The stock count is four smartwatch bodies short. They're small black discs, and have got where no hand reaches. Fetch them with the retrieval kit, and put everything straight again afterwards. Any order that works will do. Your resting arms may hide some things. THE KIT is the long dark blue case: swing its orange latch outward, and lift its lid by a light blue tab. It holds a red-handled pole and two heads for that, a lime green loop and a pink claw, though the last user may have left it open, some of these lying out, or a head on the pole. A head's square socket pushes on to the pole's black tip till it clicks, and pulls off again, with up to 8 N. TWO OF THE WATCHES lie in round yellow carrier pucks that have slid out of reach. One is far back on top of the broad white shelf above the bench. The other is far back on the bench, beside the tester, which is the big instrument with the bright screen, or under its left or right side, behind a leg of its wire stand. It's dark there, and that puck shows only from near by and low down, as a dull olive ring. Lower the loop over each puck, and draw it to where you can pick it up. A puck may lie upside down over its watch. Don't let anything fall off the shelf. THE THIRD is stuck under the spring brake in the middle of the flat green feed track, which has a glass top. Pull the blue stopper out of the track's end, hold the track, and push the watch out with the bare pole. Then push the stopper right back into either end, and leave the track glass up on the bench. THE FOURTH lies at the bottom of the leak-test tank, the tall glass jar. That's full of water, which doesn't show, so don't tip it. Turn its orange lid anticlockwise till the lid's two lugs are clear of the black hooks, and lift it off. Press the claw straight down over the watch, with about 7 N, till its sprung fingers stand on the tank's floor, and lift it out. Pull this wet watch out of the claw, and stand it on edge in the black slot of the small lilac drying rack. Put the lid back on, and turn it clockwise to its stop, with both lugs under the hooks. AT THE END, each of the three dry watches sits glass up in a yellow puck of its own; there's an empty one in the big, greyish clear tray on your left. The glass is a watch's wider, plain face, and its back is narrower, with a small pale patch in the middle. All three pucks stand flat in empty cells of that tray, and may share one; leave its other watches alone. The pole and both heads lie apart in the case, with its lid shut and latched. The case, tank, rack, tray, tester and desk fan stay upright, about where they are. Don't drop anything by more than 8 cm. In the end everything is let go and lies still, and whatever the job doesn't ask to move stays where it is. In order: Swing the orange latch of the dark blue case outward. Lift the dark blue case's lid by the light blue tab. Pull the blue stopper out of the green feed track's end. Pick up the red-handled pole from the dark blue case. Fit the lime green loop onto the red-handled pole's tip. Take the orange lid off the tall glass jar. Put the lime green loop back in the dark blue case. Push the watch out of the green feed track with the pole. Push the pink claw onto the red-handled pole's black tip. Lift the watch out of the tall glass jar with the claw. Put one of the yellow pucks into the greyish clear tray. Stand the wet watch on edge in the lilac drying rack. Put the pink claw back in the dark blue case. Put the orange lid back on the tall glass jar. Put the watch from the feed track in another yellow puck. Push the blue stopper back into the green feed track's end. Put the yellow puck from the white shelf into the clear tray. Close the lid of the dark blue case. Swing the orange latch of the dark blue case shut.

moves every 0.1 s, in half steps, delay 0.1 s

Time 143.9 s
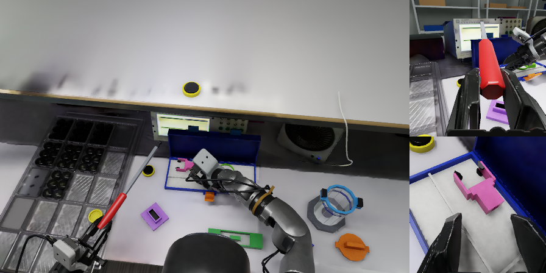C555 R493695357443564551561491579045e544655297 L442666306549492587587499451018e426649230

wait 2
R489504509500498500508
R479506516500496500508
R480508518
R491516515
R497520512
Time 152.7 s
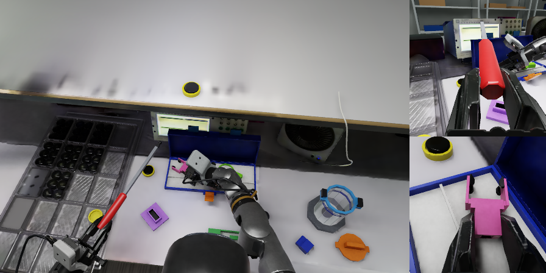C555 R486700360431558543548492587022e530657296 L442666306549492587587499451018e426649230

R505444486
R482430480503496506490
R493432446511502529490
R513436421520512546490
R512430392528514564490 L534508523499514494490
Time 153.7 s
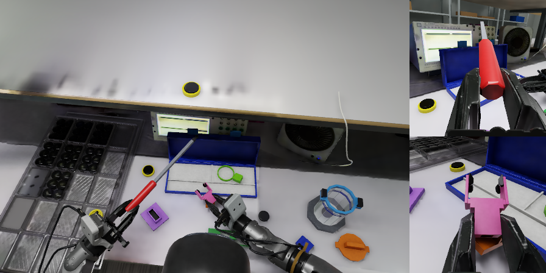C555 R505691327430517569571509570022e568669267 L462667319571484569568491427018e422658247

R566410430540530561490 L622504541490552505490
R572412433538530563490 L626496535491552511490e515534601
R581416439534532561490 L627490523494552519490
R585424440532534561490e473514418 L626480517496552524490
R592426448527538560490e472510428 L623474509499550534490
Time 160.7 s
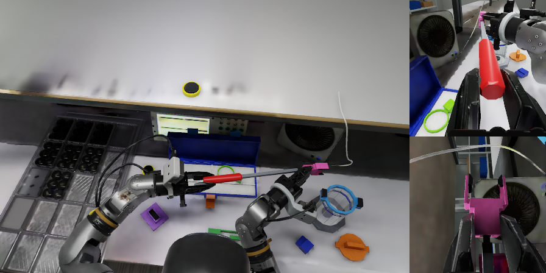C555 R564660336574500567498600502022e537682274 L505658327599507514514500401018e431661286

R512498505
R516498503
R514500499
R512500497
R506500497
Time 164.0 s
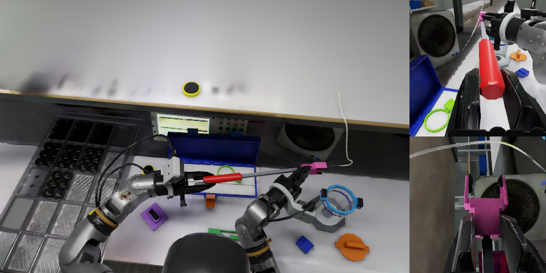C555 R563660337573500568498600501022e537682274 L505658328599507514514500401018e431661286

hold
hold
hold
Re508498501 Le500500500
R488498503500500496490 L504498496500502498490
R488500503e505498506 L504498496e502502502
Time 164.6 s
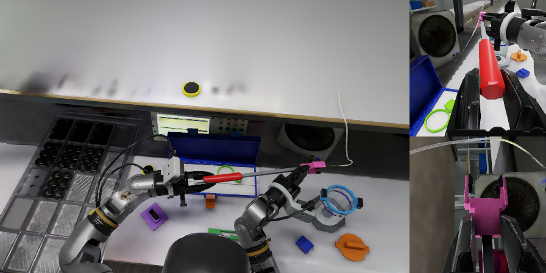C555 R562660337573500568499600502022e537682274 L505658328599507514514500401018e431661286

R478500506500498496490 L505498493
R465500509499494494490 L509498491500504498490
R467500509500494496490e491496507 L507498491e502504502
R459498514498492496490 L509496491
R457496516498490496490 L511496491
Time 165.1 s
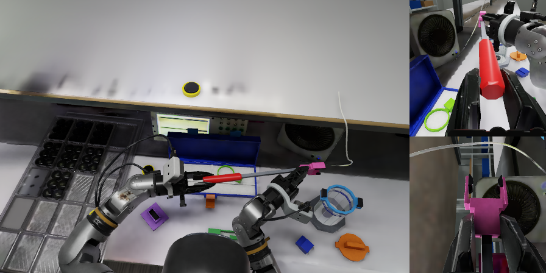C555 R562660337575498566501600502022e538682275 L504658328599508514514500401018e431661286

R459498514498480496490 L511498491
R461496514498468496490 L511496491
R459496516497468508490 L511496491500504496490
R465496513496478520490 L509498491500504496490
R473500510495498516490 L509500489500506498490
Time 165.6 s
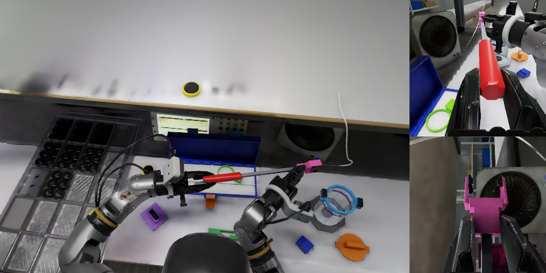C555 R560660337569500572498600501022e539682274 L505657328599507515515501401018e431661286

R473500510497500510490e477492516 L509498491500506498490e504504502
R475500510496508502490 L509500489500506498490
R477500510498496496490 L511500489498506498490
R477500508499488492490 L511500489
R480500506499486494490 L509502491500504498490
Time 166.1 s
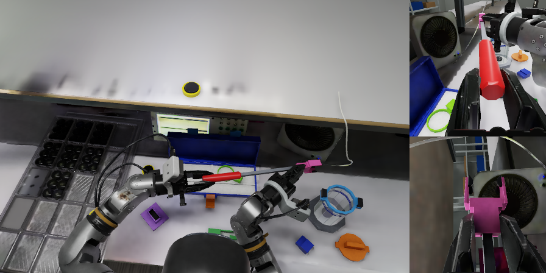C555 R560660337573501568497600501022e537681276 L504657328599507515515501401018e431661286

R486500503500492498490 L505502493
R490502503 L503502494500502500490
R494502503500498500490 L504504496
R498502500 L502504496
R502504500500500502490 L502504496500502500490
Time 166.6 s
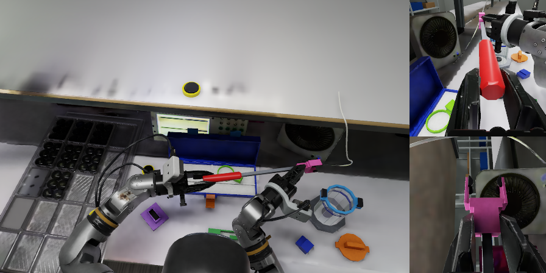C555 R560659337572500569499600502022e539681275 L505657328599507514514501401018e431662286

R506504497 L500504498500500502490
R504504498 L500504500
R504506498 L500504498
R502506500 L500504498
R502506500 L500504498
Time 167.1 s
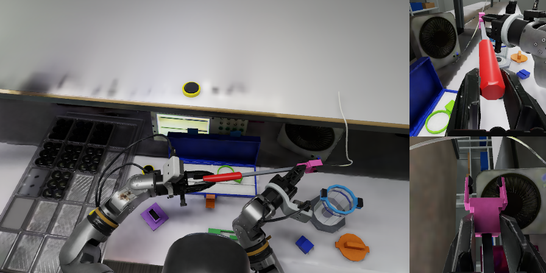C555 R560659337572500569498600502022e539681275 L505657328599507514514501401018e431662286

R502506500 L500504498
R502506500 L500504498
R502506500 L500504498
R502506500 L500504498
R502506500 L500504498
R502506500498502500524 L500504500
R502504500498502500524 L498504500
R504504500498502500519 L498504498
R506502499
R506504499
R506504499
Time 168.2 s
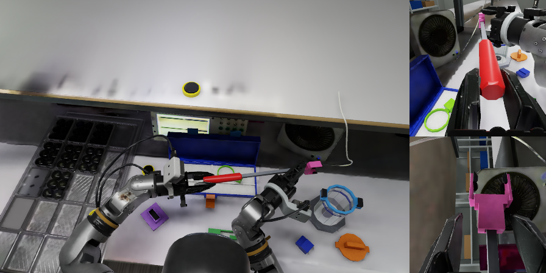C555 R560660337572500570499600502044e538681275 L505658328599507514514500401018e431662286

R504502500
hold
hold
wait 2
R482500483 L504500504
R482500483e493504493 L504500504e505502506
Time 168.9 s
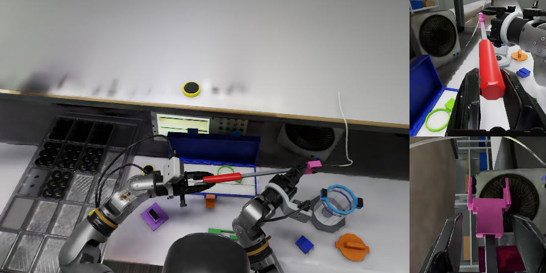C555 R560660337572501569498600501044e538681275 L505658328599508515515501401018e431662286

R469494473 L509500507
R478492482e495504492 L507500505e507502507
R485494487e502502498 L506502503e505500506
R478492482502498496500 L507504505
R478494484e497502494 L506502503e505502506
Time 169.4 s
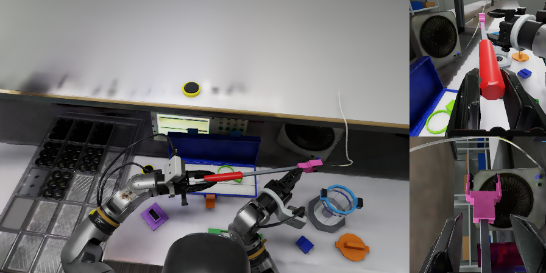C555 R556660333573501569498600501044e537682273 L505658328599508514514501401018e432662287

R483496489e502500498 L504500504e504502504
R478494484500500496500 L507502505502500500490
R465478487496496474511 L499512514517488507490
R453462492490490455511 L494524521533478511490
R456456500491486439507 L486536523548474518490
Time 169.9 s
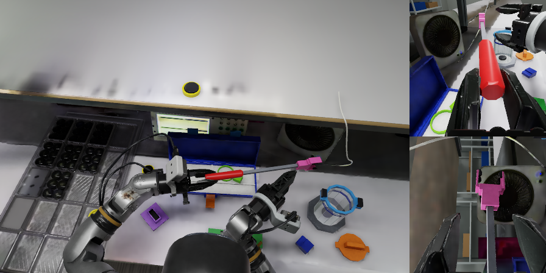C555 R550657330570494571510599499054e537683271 L505660331597509521521509403018e432663286

R456462500490486435500e516510473 L486540523554474521490
R456474500494484434500e521510468 L488546519557476527490
R458480500496482434500 L489552515557478529490
R460482500500482432500 L490556505559480527490
R462492497500482436500 L492556499560482525490
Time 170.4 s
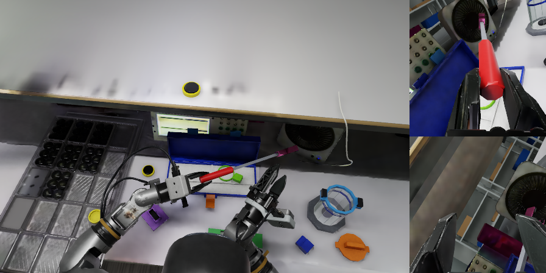C555 R543651331551466579558581498055e545683267 L501672335589514544532550420018e431667281

R464498497500480436500 L494550482562484519490
R466504497500480436500 L493544470563484512490
R468508497500480436500 L492538457566486502490
R472512497500480438500 L493532448568488498490
R476514496502480438500 L498518460544494498490
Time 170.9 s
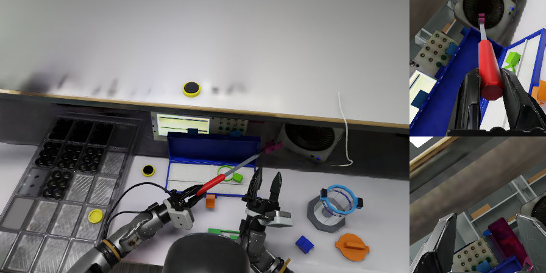C555 R537651330515447583590543511055e558679263 L498682331580496560536583457018e431673273

R478514496505480439500 L504508476522500500490
R480516496505480439500 L505500491
R480516496505480439500 L505502493
R479516494505480439500 L506502495
R481514494507480439500 L506502495
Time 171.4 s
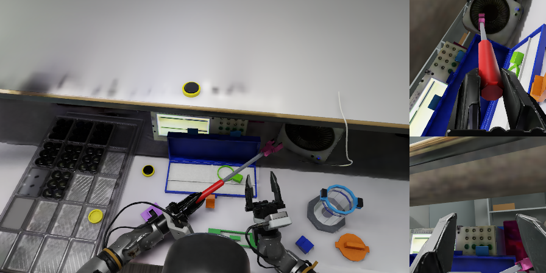C555 R532654329475447581596496527055e569671262 L498683328580490559535587466018e431675270

R484516495507480439500 L504502496
R484516495507480439500
R484516495507480439500
R484516497508480437500
R486520497508482437500
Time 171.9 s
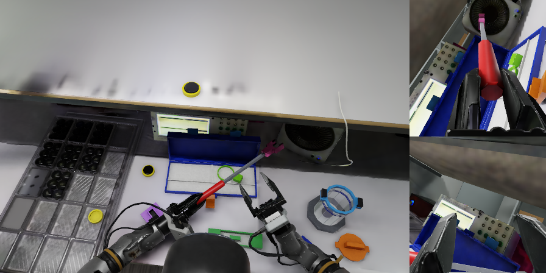C555 R526657328438464570576451542055e576661263 L498683328580490559536587466018e432675270

R488522499506482437500
R488524499506484437500
R488522501508484437500
R486524501508484437500
R484524499508482437500
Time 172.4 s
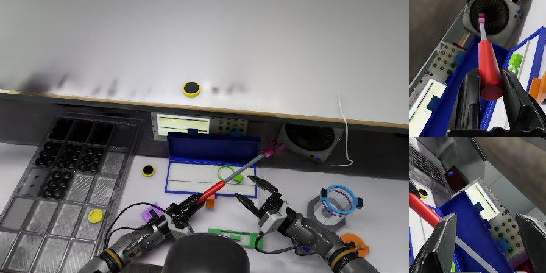C555 R522662327418497557536420548055e578651266 L498683328580490559536587466018e432675270

R484526501508482437500
R484528503510484437500
R484532505511486439500
R484534505512486437500
R483540510516486436500
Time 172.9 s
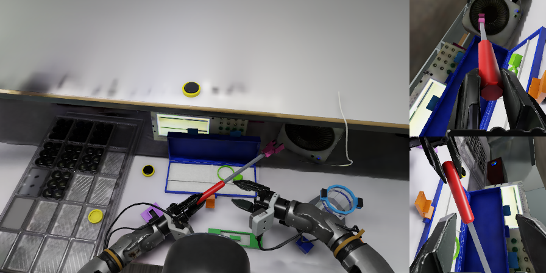C555 R517669326417535545486411544055e578645270 L498683328580490559536587466018e432675270

R481544514519488438500
R489528513513494463500
R501510512507500483500
R505494510
R503488510
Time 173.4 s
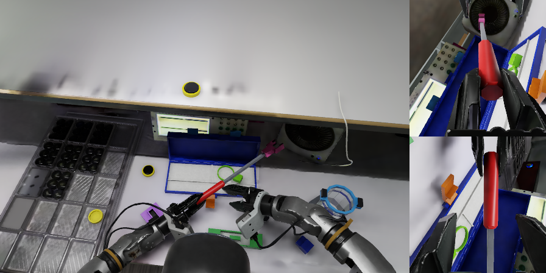C555 R514676326427554541459416536055e577645274 L498683328580490559536587466018e432675270

R501486510
R501486510
R501488510
R501490506
R500494504
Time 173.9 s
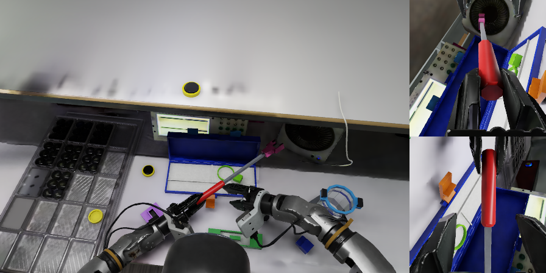C555 R514675327427553543460415535055e577645274 L498683328580490559536587466018e432675270

hold
hold
hold
R495506510500500500479
R490510519500502502479
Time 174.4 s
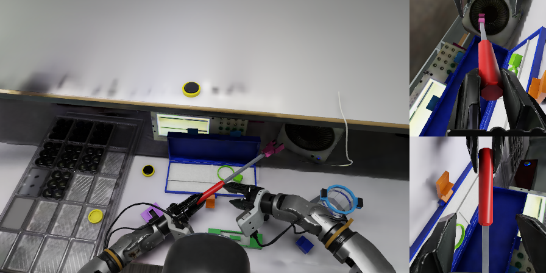C555 R513674327426552543461415535047e576645275 L498683328580490559536587466018e432675270

R486516523500502502488
R490520523
R488518523
R488516519
R491516515
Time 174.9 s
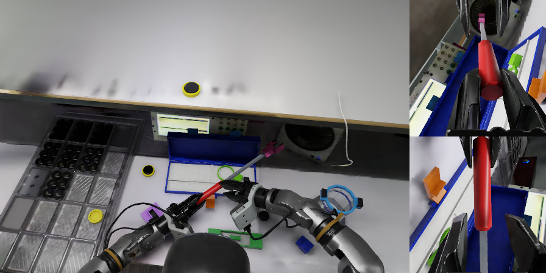C555 R510677333426551544463414535035e574648278 L498683328580490559536587466018e432675270

R491514509
R493512507
R490510505
R490510505
R490510505
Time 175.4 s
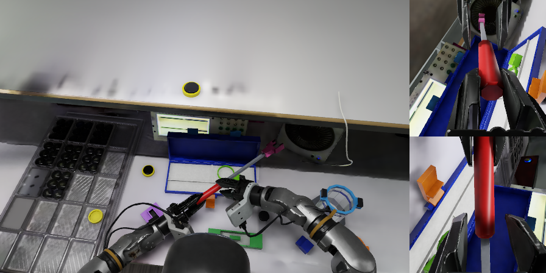C555 R508679334426551544462415536035e572650281 L498683328580490559536587466018e432675270

R492508505
R496506502
R498504500
R498502498502498498465
R498502498502498500465
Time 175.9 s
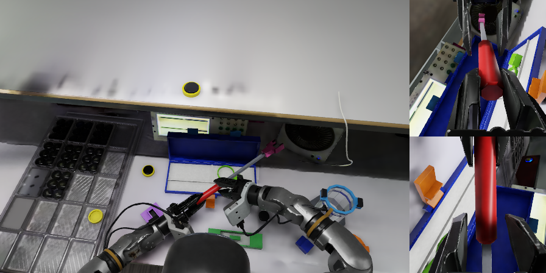C555 R507680335426551544462415536021e571651282 L498683328580490559536587466018e432675270

R498502498502498500480
R498500498502500500483
R498500498500500500483
R498500498500500500483
hold
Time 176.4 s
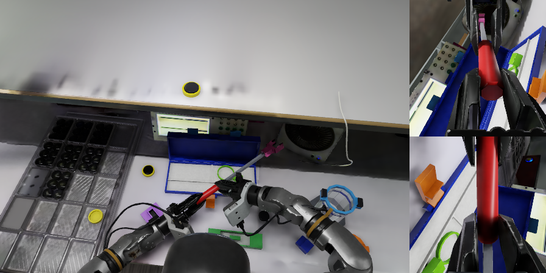C555 R507680335427551545462415535018e571651282 L498683328580490559536587466018e432675270

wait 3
L502500500498500498527
L502498500498500498527
L500500500498500500521
hold
L498504502
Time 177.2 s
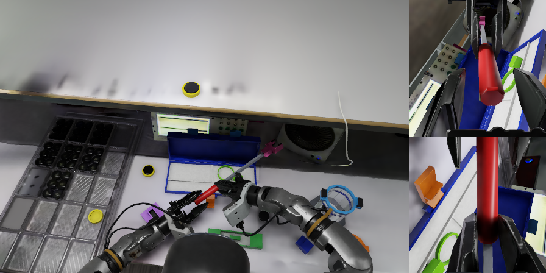C555 R507680335426551544462414535018e571651282 L499683328580489559537586465043e432675270

hold
hold
hold
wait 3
R504500504 L478502484
R509498507 L457506470
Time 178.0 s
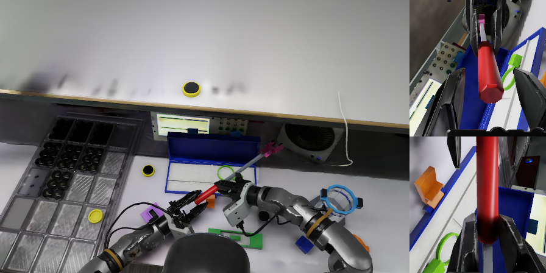C555 R507680335426551544462415535018e571651281 L498684327580491559536587465043e430674269

R513496509 L444504461
R513494511 L442496463
R507460509497512514490 L443490493486492495529
R505430510494526527490 L442484525467486493529
R503402506491538539490 L442480551449478489516
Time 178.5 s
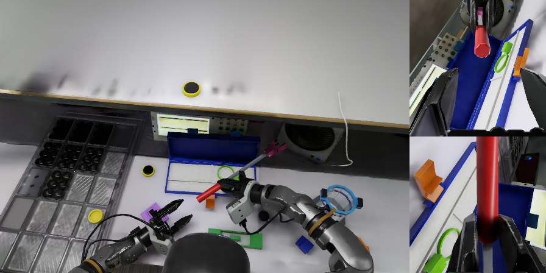C555 R509676337426547548470413540018e572650280 L485684323578496562537583458070e424666264

R500394502490542543490 L439482562443474487500
R502388502490542547490 L439490564441472487500
R506392501490542547490e512498479 L440496566441472489500
R514392501490542549490e509502483 L438502568441472489500
R522390498494542549490 L438508566439472489500
